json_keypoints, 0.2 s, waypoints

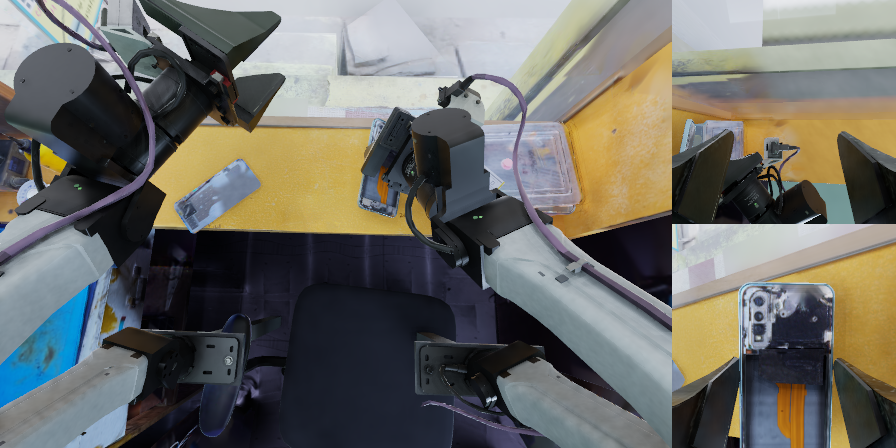R 335 -92 87, 77 18 -61, -13 -90 -43, 75. L 374 73 270, 85 -52 -7, 0 -13 99, 86. Camera 108 -19 578, 22 3 -97, 4 -100 -2
{"right": {"points": [242.6, -113.9, 160.2, 340.8, -49.3, 106.9, 328.8, -134.5, 66.4]}, "left": {"points": [271.7, 136.4, 278.1, 373.5, 66.4, 322.2, 373.5, 80.6, 216.9]}}

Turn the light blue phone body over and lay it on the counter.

{"right": {"points": [252.0, -82.7, 141.4, 346.4, -52.9, 68.4, 343.8, -106.7, 63.1]}, "left": {"points": [270.1, 142.6, 290.8, 372.1, 73.9, 337.1, 376.5, 92.9, 231.9]}}
